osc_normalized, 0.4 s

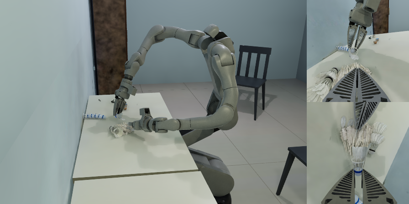R 592 -62 62, 35 35 -87, 67 56 49, 20. L 509 55 42, 48 -81 -33, -88 -44 -20, 1. Camera 543 1784 816, -10 -93 -34, -99 10 0

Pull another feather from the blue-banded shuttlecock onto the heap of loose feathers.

[0.002, -0.006, 0.003, 0.106, -0.101, -0.043, 1.00, 0.002, 0.002, 0.000, -0.004, -0.002, -0.001, 0.67]
